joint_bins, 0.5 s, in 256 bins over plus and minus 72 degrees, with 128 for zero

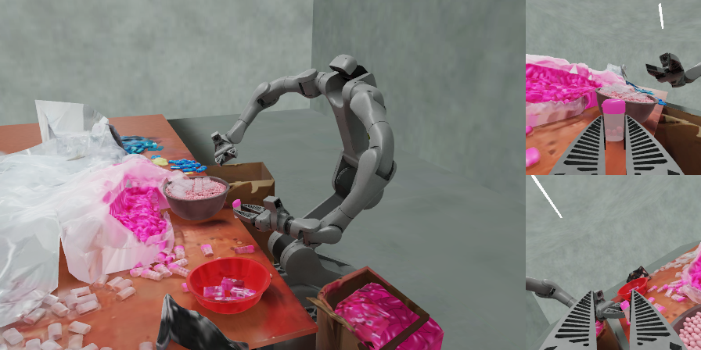R joints -4 -71 -113 -86 103 22 72, 470 -117 258, 21 97 9, 87 -15 -48, 61. L joints 34 65 95 -82 -78 -49 -38, 488 99 123, 50 -87 -3, -85 -50 17, 33. Camera 983 1678 869, -33 -88 -34, -94 35 0

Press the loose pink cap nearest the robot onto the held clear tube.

128 128 128 128 128 128 128 130 138 124 130 139 147 112 157 47
